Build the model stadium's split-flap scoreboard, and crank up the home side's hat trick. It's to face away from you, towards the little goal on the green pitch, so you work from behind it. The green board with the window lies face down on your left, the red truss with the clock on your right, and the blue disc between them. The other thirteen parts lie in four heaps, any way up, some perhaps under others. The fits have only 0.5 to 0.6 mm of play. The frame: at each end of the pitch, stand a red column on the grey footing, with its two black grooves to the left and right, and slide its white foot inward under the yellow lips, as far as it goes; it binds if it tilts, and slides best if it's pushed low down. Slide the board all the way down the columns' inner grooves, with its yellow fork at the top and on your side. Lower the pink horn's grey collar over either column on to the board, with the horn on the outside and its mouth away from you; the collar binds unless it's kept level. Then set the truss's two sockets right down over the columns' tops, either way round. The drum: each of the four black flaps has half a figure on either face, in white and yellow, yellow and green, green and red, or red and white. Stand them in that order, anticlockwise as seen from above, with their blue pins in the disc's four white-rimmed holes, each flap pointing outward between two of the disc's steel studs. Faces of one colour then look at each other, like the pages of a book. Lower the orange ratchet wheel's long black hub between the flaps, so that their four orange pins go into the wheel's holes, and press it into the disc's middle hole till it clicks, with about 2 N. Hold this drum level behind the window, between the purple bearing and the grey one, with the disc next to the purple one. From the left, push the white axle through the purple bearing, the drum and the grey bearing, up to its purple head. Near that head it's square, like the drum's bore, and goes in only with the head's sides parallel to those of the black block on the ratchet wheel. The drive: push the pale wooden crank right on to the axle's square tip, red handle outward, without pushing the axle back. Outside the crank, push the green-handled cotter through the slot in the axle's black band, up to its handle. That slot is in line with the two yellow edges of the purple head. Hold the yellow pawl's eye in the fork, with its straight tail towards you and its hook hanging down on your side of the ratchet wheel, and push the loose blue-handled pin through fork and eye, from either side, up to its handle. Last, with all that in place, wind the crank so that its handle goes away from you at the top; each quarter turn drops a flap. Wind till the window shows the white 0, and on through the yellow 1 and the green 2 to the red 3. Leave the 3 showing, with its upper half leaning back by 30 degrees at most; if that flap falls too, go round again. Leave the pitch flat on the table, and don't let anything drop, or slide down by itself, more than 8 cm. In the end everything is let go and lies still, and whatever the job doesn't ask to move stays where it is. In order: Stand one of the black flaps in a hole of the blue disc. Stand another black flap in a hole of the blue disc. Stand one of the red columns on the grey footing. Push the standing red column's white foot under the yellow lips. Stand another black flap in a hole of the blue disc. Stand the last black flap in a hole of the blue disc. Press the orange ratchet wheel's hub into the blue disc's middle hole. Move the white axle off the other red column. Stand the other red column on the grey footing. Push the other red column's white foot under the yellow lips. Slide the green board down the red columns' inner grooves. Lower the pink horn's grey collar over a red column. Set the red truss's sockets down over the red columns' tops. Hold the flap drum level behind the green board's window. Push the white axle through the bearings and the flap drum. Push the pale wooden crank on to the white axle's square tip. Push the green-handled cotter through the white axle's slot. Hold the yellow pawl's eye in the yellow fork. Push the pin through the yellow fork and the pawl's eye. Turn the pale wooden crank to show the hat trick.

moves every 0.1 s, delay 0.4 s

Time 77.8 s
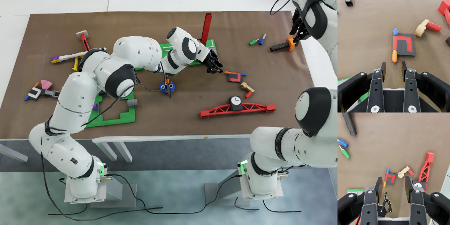C566 R625697423500600500509500400040e602631306 L566767432576564490488498401034e444673362

L497499498
L498499498
L499498497
L499497497500501500500
L501495497501502499500
L502493496501503499500
L503493496501503499500
L504492496501504498500
L504492496501504498500
L504492496501504498500
L504492496502503498500
L504492497502503499500
L504492497502503499500
L504493497502503499500
L504493497502503499500
